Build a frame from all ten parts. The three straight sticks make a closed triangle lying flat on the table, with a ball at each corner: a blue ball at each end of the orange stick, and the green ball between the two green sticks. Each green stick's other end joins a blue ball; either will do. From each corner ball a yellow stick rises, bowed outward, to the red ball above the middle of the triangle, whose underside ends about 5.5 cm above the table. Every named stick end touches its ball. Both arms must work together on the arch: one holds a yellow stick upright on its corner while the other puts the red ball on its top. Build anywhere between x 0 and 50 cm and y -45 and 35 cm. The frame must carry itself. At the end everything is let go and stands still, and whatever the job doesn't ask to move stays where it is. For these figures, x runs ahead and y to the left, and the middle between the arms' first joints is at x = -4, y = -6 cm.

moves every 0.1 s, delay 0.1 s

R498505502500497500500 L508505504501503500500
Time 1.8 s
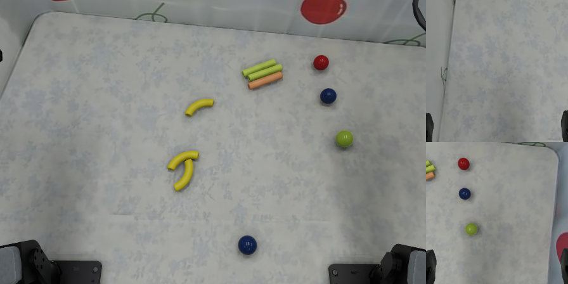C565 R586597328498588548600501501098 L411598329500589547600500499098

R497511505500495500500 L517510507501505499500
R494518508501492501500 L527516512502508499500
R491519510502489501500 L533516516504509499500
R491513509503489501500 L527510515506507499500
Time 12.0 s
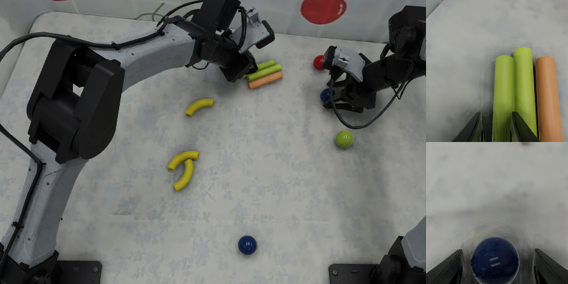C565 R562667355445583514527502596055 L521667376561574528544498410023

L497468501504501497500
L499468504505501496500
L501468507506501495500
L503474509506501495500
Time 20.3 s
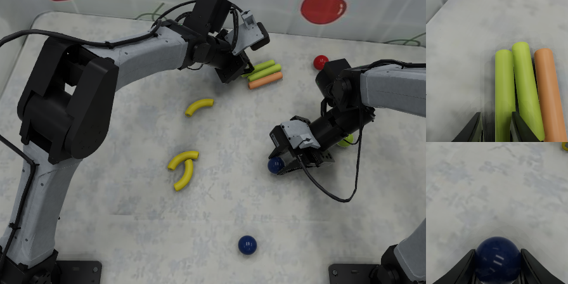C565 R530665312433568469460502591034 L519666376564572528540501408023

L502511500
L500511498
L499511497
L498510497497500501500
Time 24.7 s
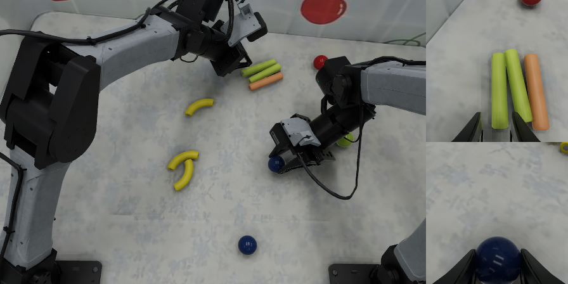C565 R530663313434568468460504591034 L517658374564572527539499408023

R501497499 L500503500
R500501500 L500502500
R500504500
R500506500
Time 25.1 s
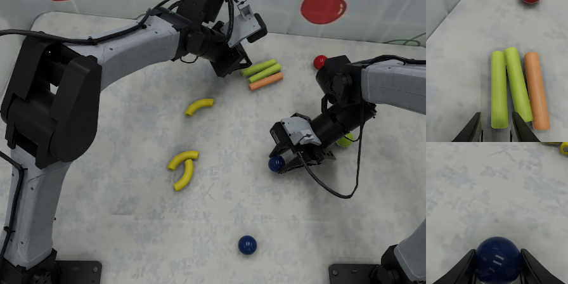C565 R530663313434568468460504591034 L517659374564572526539499408023

R501509499
R501508499
R501506499
R501505499
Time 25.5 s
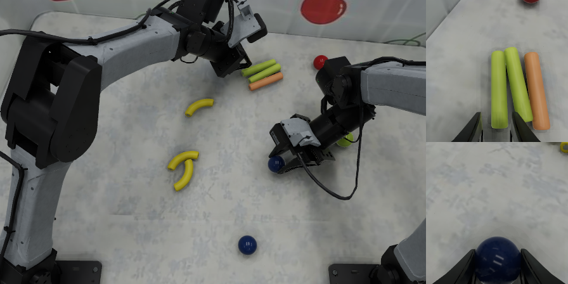C565 R530664313434568469460503591034 L517659374564572526539499408023

R501504499
R501504499
R501504498
R501503499
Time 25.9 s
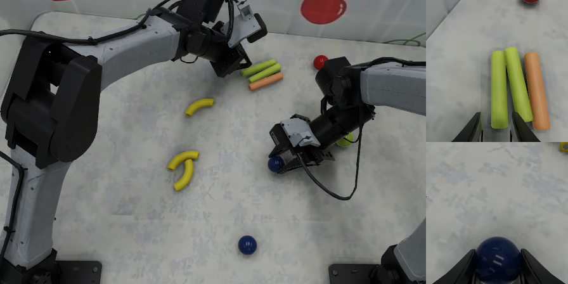C565 R530665313434568469460503591034 L517659374564572526539499408023

hold
hold
hold
hold
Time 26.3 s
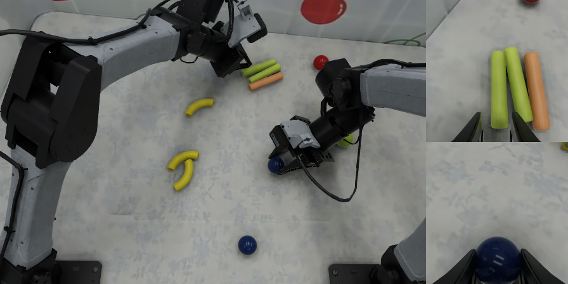C565 R530665313434568469460502591034 L517659374564572526539499408023

hold
L499503500
L499507500
L498510500
L498514499
L496518498
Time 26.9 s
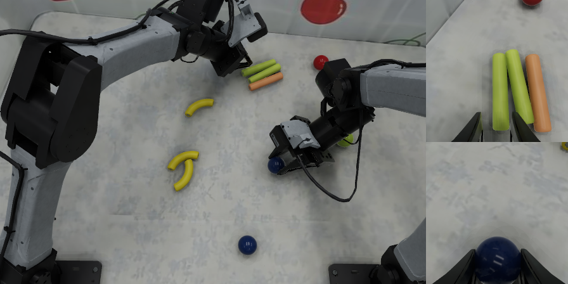C565 R530665313434568469460502591034 L517659374565571527539500408023

L496520498
L499520499
L502518501
L505518502
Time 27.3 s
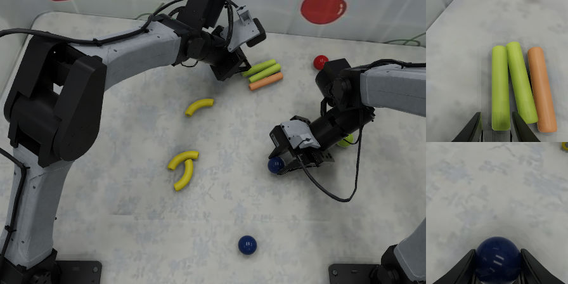C565 R530665313434568469459502591034 L517663374564572527539499408023

L506516502
L507509502
L509503504
L510499505
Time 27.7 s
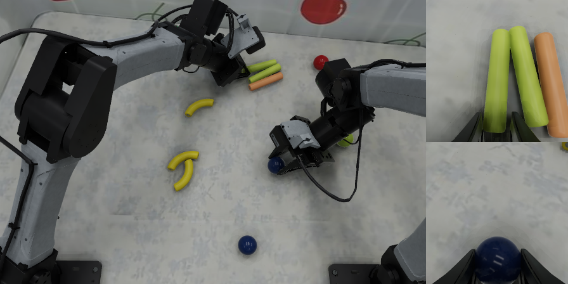C565 R530665313434568469459502591034 L517669374564573525539498408023

L510500506
L509503504
L510505503
L508504501
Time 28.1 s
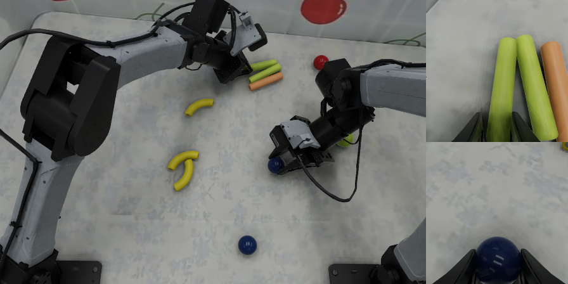C565 R530665313434568469459502591034 L518669376564572526539499408023

L506502500
L504500500
L504500500
L504499500
L504499500
L503499500
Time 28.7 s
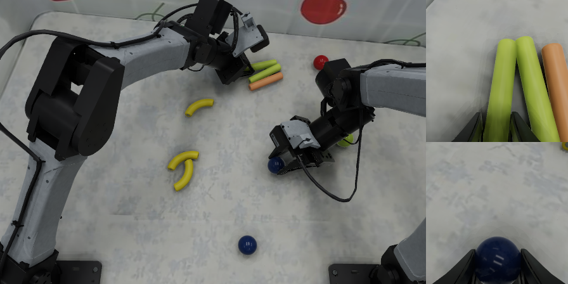C565 R530665313434568469459502591034 L520669376564572526539499408023

L502500501
L501500501
hold
hold
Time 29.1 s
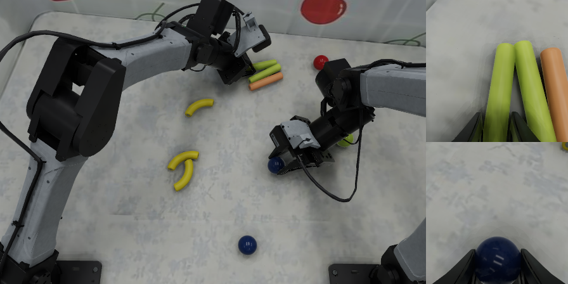C565 R530665313434568469459502591034 L520669376564572527539499408023

hold
hold
L500500500500500501484
L500500500500500501484
L500500500500500500490
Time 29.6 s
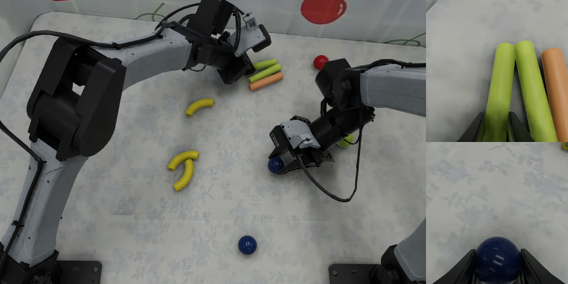C565 R530665312434568469459502591034 L520669377564572527540500408018

L499501498500500500490
L499501498500500500490
L499492498
L499482498
L496475487500506501490
L492467478500511500490
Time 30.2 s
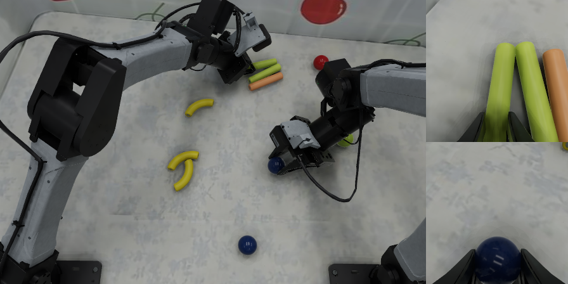C565 R530665312434568469459502591034 L520669377564572527540499408018

L488466465500514500490
L485466455501514499490
L485470452501514498490
L486475453502513497490
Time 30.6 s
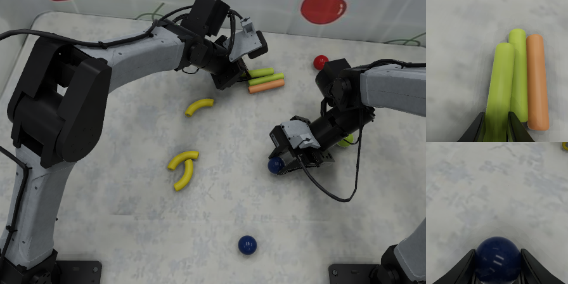C565 R530665312434568469459502591034 L515665365564575518530498405018

L488478454503513496490
L490480454503512496490
L491479456504512496490
L491479456504512495490
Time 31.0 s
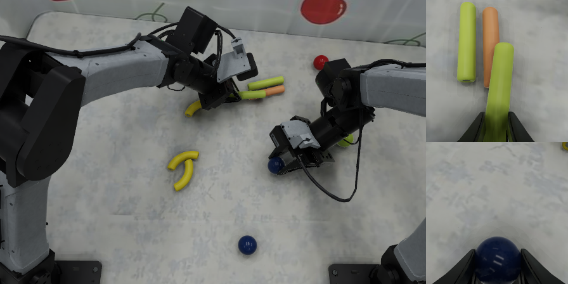C565 R530665312434568469459502591034 L510665351564576511521496402018

L491480457504511495490
L491482457504511495490
L492483456504511495490
L492485456504511494490
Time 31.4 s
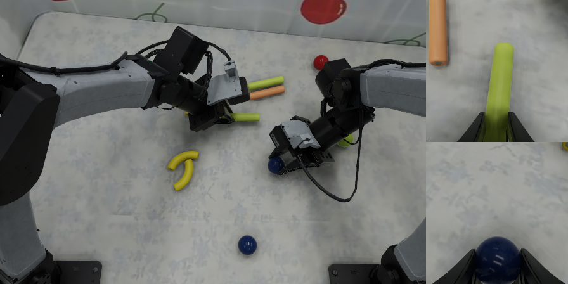C565 R530665312434568469459502591034 L506664337565576505512496401017

L494487458504512494490
L496488463504512494490
L498489468503511495490
L498489472503510495490
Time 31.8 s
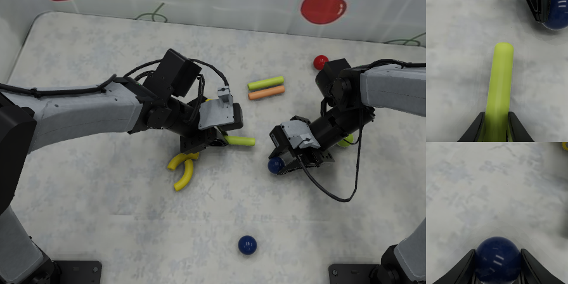C565 R530665312434568469459502591034 L504664326566575501504497400017

L498489476502509495490
L502491481502508495490
L504493486502507496490
L506494487502507496490
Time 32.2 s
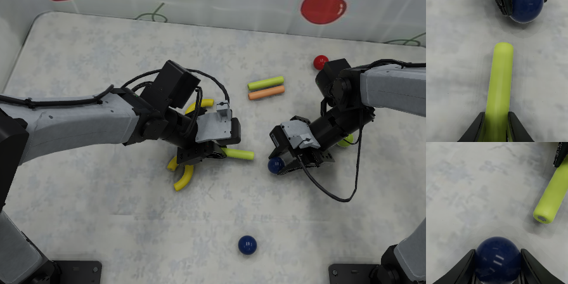C565 R530665312434568469459502591034 L504665320567574497498498400017

L505496488501507496490
L504498488501507497490
L504501487500507497490
L503502487499506498490
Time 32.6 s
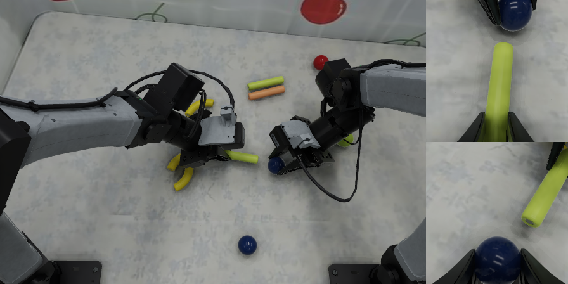C565 R530665312434568469459502591034 L506664319568573496494500400017

L501502489499505498490
L499502491498504498490
L498502492498503498490
L498502492498503499490
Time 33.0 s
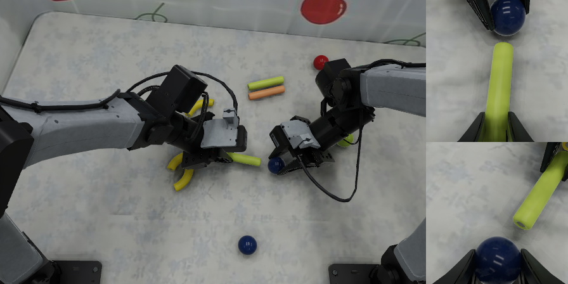C565 R530665312434568469459502591034 L507664318568573495492501400017

L498502492498503499490
L498501494
L498500495
L499500497
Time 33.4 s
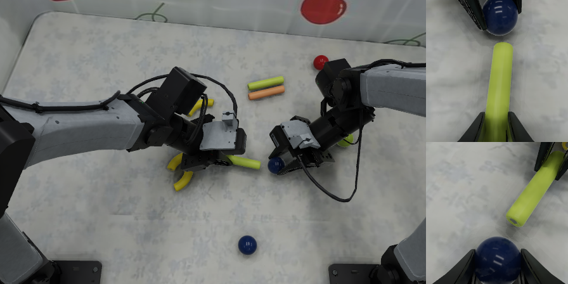C565 R530665312434568469459502591034 L507665316569572492489500401017

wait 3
L501500503
L502500505
L504500508
L505499509
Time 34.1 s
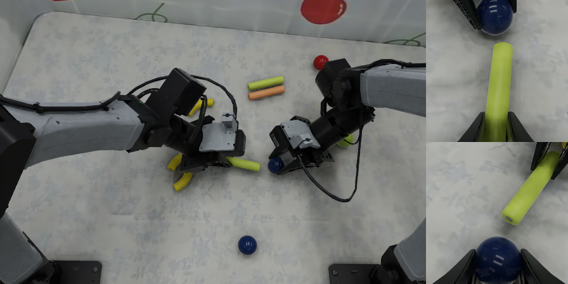C565 R530665312434568469459502591034 L507666316569572491488499401017

L506497509
L504496507
L503497505
L502498505
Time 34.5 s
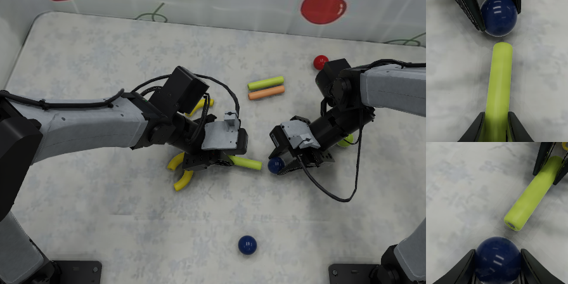C565 R530665312434568469459502591034 L508666317569572491488499401017

L502498505
L502498505
L502498505
L501498504
L500499502
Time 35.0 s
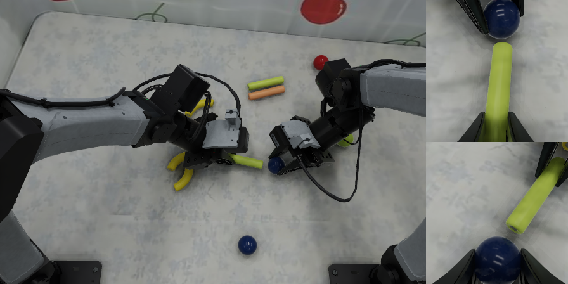C565 R530665312434568469459502591034 L508665317569572491488499401017

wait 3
L501500500
L501500501
L503500501
L504500500
L504500500
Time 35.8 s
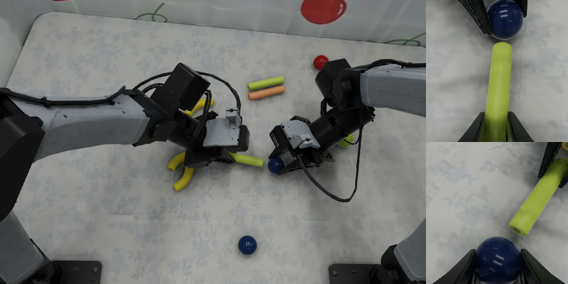C565 R530665312434568469459502591034 L508665318569572491488499401017

L504499499
L504499499
L504499499
L503500499
L503500500
L502500500
L502499500
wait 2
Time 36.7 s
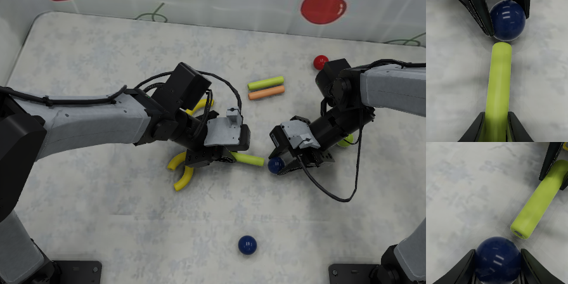C565 R530665312434568469459502591034 L509665318569572491488499401017

hold
hold
L500499502
L500499502
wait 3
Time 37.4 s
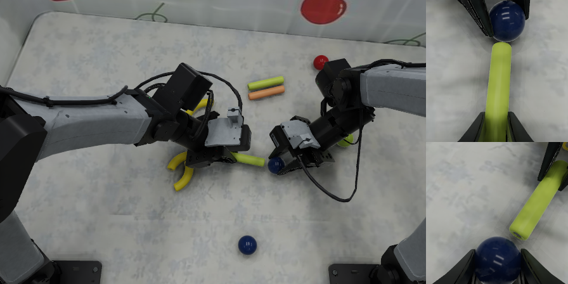C565 R530665312434568469459502591034 L509665318569572491489499401017

L501499500
L501498498
L501498498
L502499497
L501499498
L501499498
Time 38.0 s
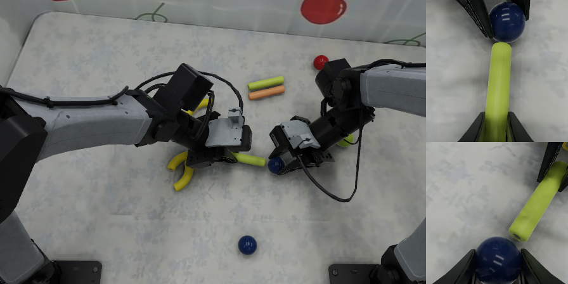C565 R530665312434568469459502591034 L509665318569572492489499401017

L501499498
L501499498
L501499498
L501499498
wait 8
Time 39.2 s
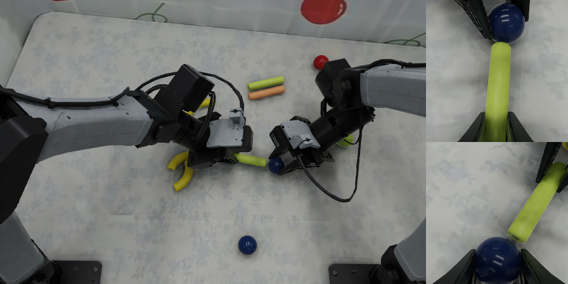C565 R530665312434568469459502591034 L510665318569572492489499401017

hold
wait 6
L498498499
L497498498
L498498498
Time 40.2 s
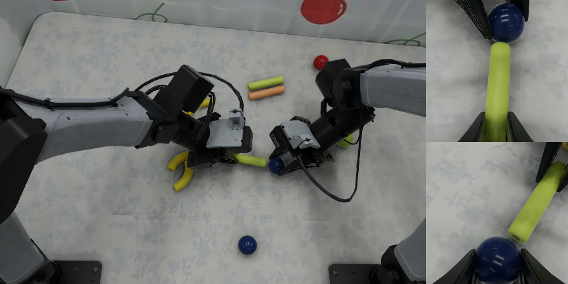C565 R530665312434568469459502591034 L510665318569572492489499401017

L500499499
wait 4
L500501499
hold
L502501499
L504501498
L505501498
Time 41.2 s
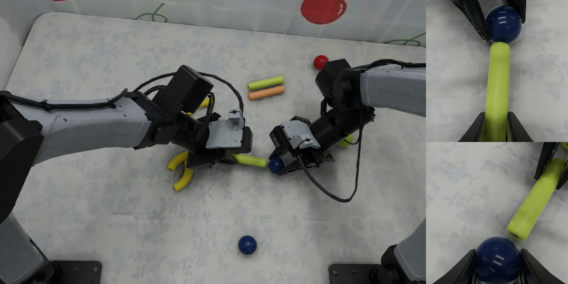C565 R530665312434568469459503591034 L510665317569572492489499401017

L506501499
L506501499
L505501500
L505501500
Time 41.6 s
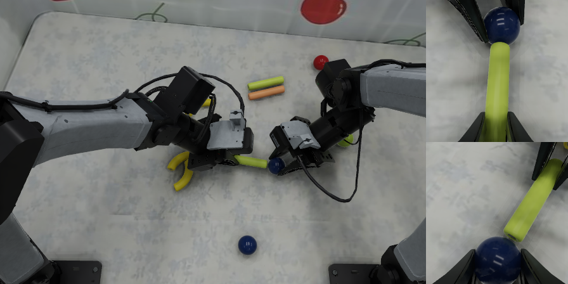C565 R530665312434568469459503591034 L510665316569572492489499401017

L505501501
L505501501
L504501501
L504501501
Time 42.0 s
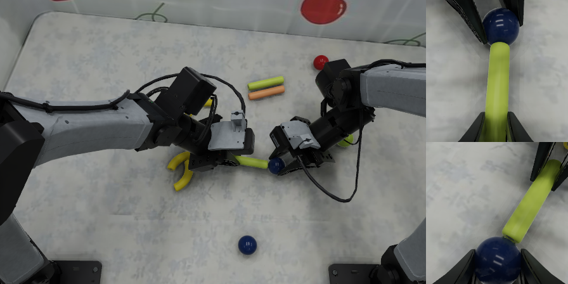C565 R530665312434568469459503591034 L511665316569572492489499401017

L502501502
L502501502
L502501501
hold
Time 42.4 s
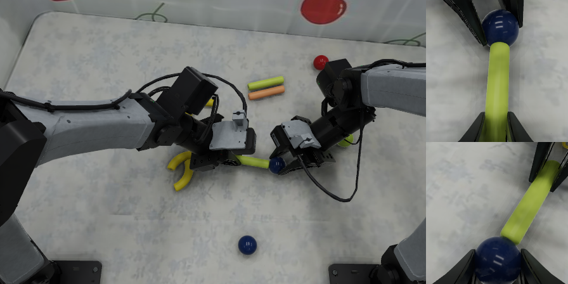C565 R530665313434568469460502592034 L511665317569572492489499401017

hold
hold
L500500500500500499515
L499500501500500500515
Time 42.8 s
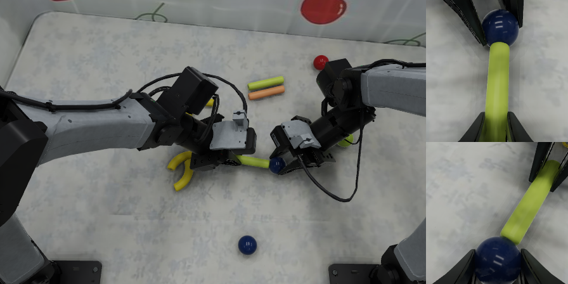C565 R530665313434569469460502592034 L511665317569572492489499401019

L498500500500500500512
L495503501
R501501498 L489496501
R501501498 L485487501499499503500
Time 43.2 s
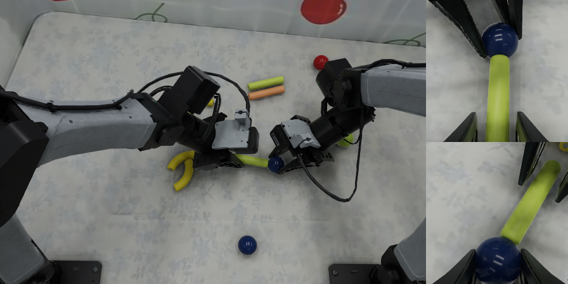C565 R530665313433568470460501592034 L513664317571570492488501401031

L484480508499493503500
L485474514499488503500
L491477529499484503495
L497485540499482503495
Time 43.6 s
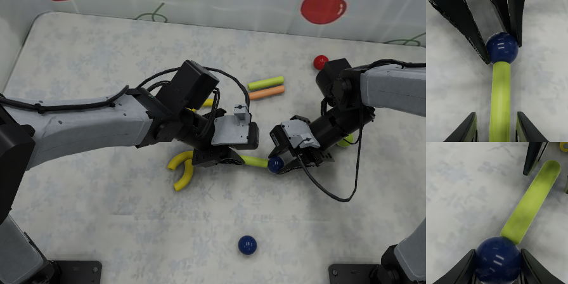C565 R530665313433568470460501592034 L513657319572569494491501400029

L499495545498481505500
L499509545497482506500
L499517545496483507500
L500517545496483507500
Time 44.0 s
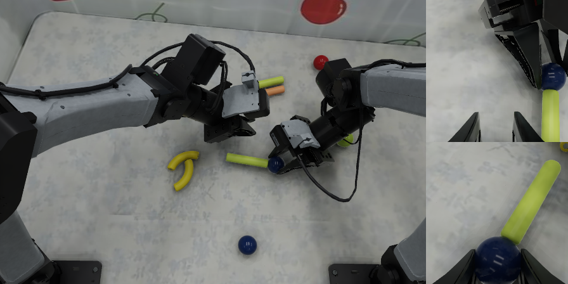C565 R530665313433568470460501592034 L518654332573568504504501400026

L501512548497483506500
L500510545498484506500
L497511540497485506500
L492513532497487507500
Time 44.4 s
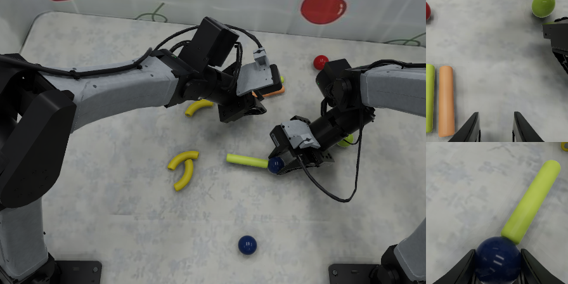C565 R530665313433568469460502592034 L524655345573567512514502401026

L489514526496488507500
L488514522496489507500
L487513520496489507500
L487513518496490507500
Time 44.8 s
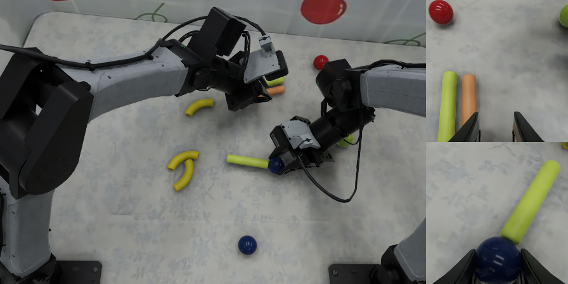C565 R530665312434568469460502591034 L527655351572568515520501402026

L486512517497491507500
L485512516497491506500
L485512516497491506500
L485512516497491506500
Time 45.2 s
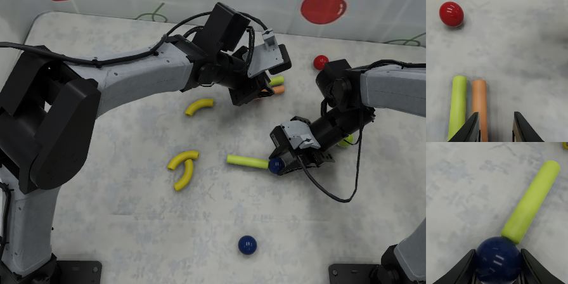C565 R530665312434568469460502591034 L528656354571568517522501403026

L485512514497492506500
L483512511497492507500
L482512509497493507500
L482512508497493507500
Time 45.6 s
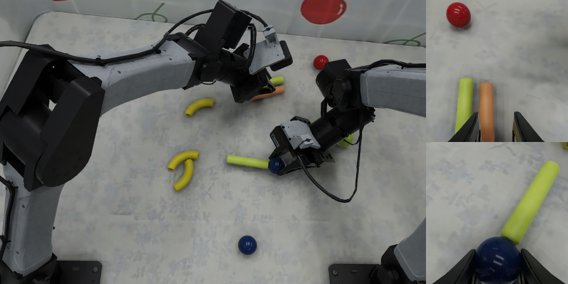C565 R530665312434568469460502591034 L528656356571568518524501403026

L483512508497494506500
L483512507497494506500
L485511506497495505500
L490507503498497504500
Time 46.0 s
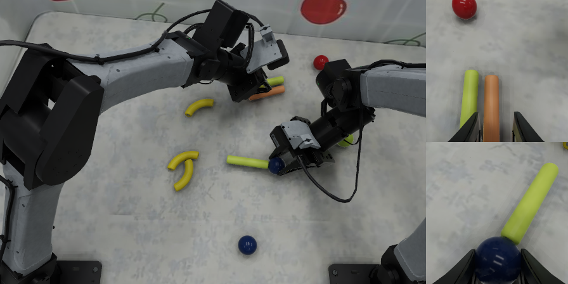C565 R530665312434568469460502591034 L525658358568571520528500404026

L495504500
L499502499
hold
L502499500
